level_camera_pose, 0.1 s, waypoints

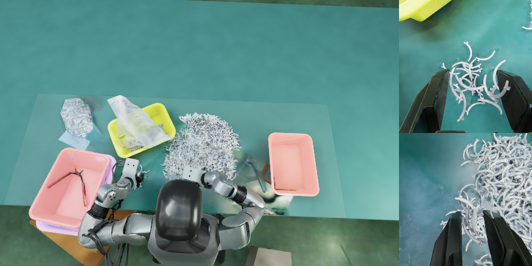R -28 1049 207, -61 78 15, 25 1 97, 19. L -248 1049 230, 10 84 53, 98 2 -21, 46. Camera 1113, 1 93 37, 100 -1 0
R493762302439578515525501597019 L438762307510584553598502479046

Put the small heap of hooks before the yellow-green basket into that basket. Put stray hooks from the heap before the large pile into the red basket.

R505757304439578515526501597013 L438755317510577563596509475040
